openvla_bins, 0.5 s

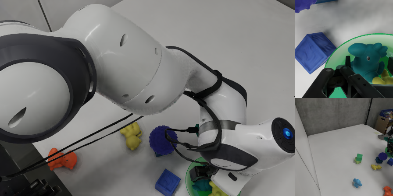R 164 230 783, -27 47 84, 95 0 31, 64. Camera 831, 0 -54 -84

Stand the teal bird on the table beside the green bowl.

128 129 128 128 128 128 185
